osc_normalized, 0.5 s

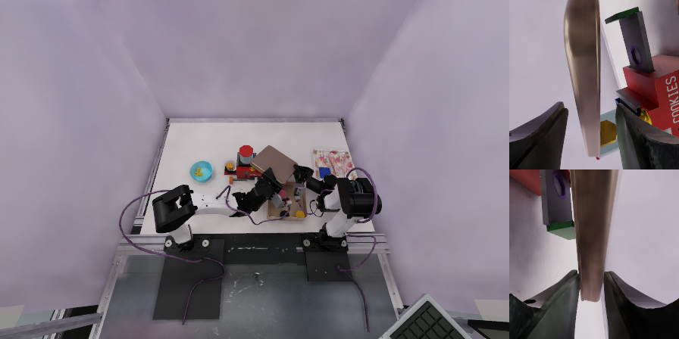R 329 -189 115, 58 81 -8, 31 -13 94, 21. L 271 -57 168, 78 -53 -34, -20 31 -93, 47. Camera -164 14 945, 51 -1 -86, 0 -100 1

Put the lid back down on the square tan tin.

[0.001, 0.000, -0.002, 0.000, 0.000, 0.000, 0.64, 0.002, 0.001, -0.001, -0.008, -0.002, -0.013, 0.20]
